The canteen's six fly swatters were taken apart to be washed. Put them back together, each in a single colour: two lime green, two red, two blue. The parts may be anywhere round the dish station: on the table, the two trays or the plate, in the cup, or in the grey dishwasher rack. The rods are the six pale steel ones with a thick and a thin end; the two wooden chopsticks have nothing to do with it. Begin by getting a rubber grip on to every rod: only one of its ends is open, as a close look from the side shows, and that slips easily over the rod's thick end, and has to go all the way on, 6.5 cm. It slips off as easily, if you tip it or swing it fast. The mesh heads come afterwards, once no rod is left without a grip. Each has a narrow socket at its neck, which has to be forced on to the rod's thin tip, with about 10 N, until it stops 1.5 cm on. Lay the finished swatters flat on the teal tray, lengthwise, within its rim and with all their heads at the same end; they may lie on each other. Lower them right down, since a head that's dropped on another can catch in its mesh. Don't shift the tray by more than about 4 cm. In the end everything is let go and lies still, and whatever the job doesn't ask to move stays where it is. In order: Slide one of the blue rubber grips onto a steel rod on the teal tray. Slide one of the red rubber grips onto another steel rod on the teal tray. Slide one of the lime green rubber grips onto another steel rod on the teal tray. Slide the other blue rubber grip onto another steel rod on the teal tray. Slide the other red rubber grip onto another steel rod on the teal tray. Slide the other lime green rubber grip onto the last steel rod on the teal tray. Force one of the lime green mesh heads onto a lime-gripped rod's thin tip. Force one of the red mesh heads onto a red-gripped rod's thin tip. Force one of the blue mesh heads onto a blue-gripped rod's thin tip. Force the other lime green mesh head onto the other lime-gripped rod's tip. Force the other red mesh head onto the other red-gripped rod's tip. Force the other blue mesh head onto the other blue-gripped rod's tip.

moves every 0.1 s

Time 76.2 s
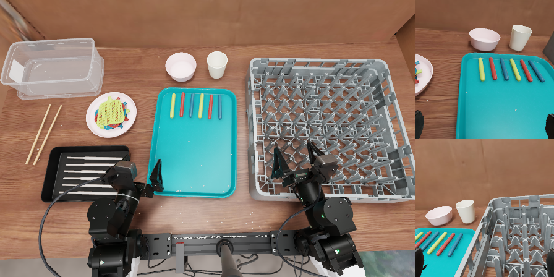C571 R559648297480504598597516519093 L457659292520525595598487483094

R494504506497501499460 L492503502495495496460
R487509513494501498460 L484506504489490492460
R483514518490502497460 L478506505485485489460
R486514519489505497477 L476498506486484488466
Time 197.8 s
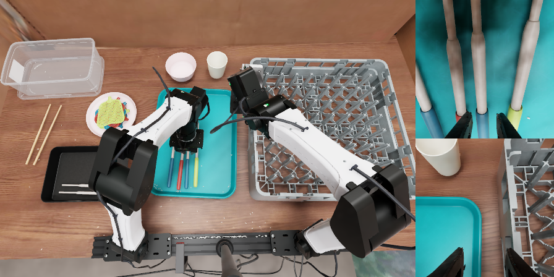C571 R531660342504575566600500494030 L485692305496597477600502494020

L504477507504499498500
L504478508504499498500
L504480508505499498500
L504481508505499497500
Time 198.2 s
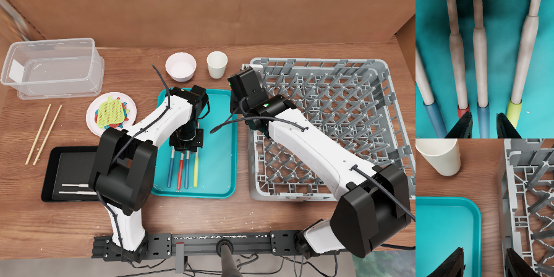C571 R531660342504575566600500494030 L485690304496597476600503494020

L504482508505499497500
L504482508505499497500
L504482508505499497500
L504482508505499498500
L503484507505499498500
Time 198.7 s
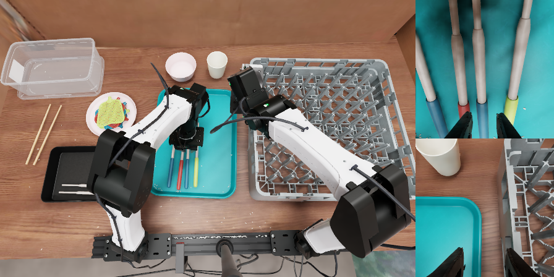C571 R531660342504575566600500494030 L485688306497598479600502494020

L502490505503499499500
L501496502
hold
hold
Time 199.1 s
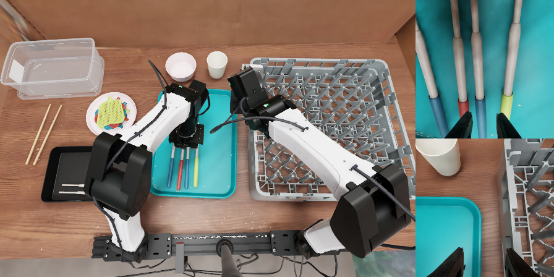C571 R531660342504575566600500494030 L486686307498598481600501494020

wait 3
L500502499
L500502499
L500502499
L500502499
hold
L491490496500493500500
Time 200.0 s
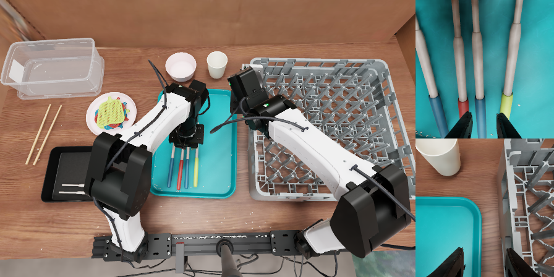C571 R531660342504575566600500494030 L486685307498598481600501495020

L483478493500486500500
L482475494500485500500
L474477493502481499500
L466482490501478499500
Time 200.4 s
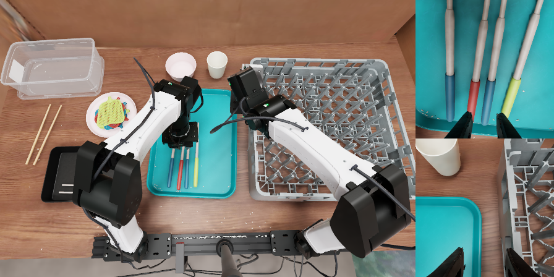C571 R531660342504575566600500494030 L480678305500598482600502509020

L470488488499481499500
R490505502 L467493486499481499500
R479510504 L465499483498481499500
R476512504 L464500483499481499500
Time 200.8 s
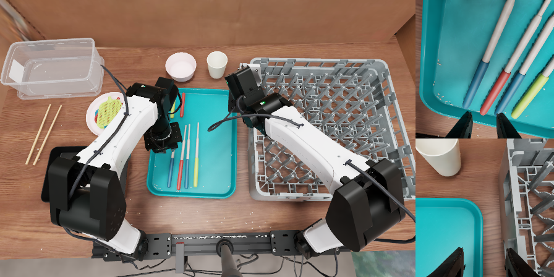C571 R529663344505576565600498494030 L469676301503598481596503528020

R470512503 L463500485500481499500
R468509504 L462500484500481499500
R470508504 L464502486500482498500
R470509503 L463502485501482498500
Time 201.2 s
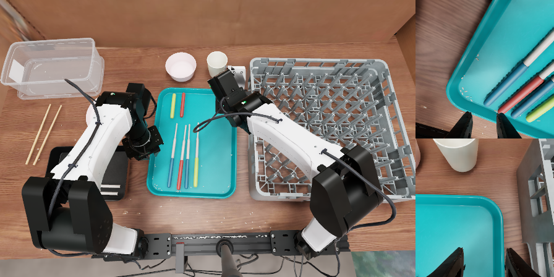C571 R520667345505576564600498495030 L457675297506598482588503547020

R470510504 L462502484501482498500
R471509504 L465502485501483499500
R470511503 L465502485501483499500
R469511503 L463503484500482499500
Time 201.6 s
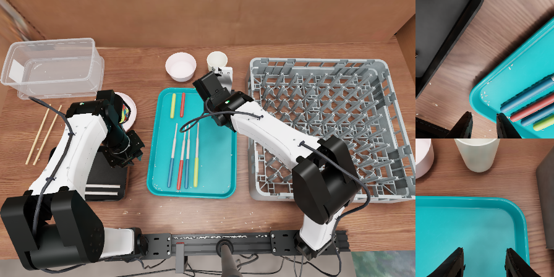C571 R511671348504576565600498495030 L444675293510598484577502563020

R471511502 L465503485500483499500
R471512501 L465503484500484499500
R470512502 L463503482501483499500
R472511502 L465503483501484499500
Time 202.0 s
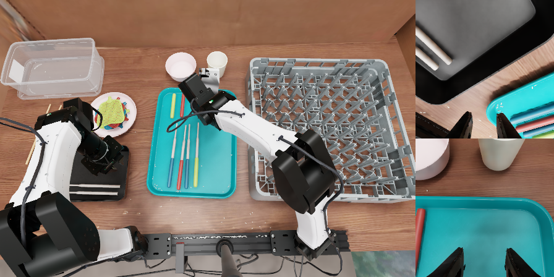C571 R503675350504576565600498495030 L432675289513598487562502579020

R471512501 L465503483501485499500
R470512502 L464504483501485499500
R471511501 L466504484501486499500
R469513501 L465506485501485499500
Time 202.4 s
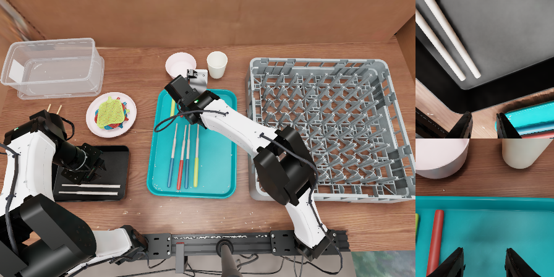C571 R494679352505576565600498495030 L420674284516598490545502589020

R467514501 L463509486501484500500
R471512501 L468510489500486499500
R471515502 L473520491500485499500
R472515503 L476526494501484500500
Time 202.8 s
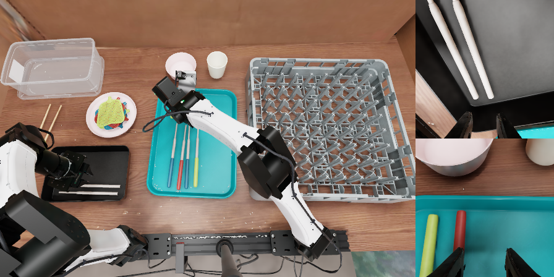C571 R485683354505576565600498495030 L409678282515599495530501595020

R474515504 L481527492500484499500
R481516502 L493529489497485496500
R487514502 L499528491498487496500
R492512502 L502526492498489496500
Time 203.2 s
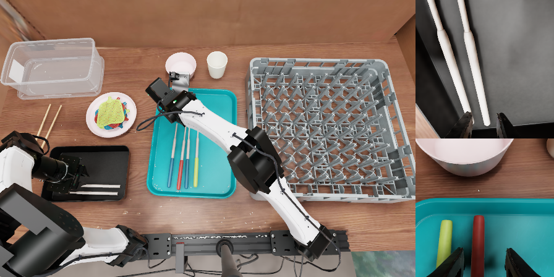C571 R480688357505576565600499494030 L405684281515599497517500598020

R494510502 L503523492498490496500
R494509501 L503521493498491496500
R495509501 L503519492499492496500
R496509501 L503518492499493496500
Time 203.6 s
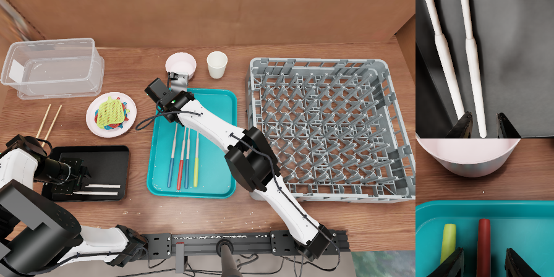C571 R479689358504575565600499494030 L404688281515599498511500599020

R497509501 L503518492499493496500
R497509501 L504518493499493496500
R498508500 L504516492498494496500
R498506499 L504512492498496496500
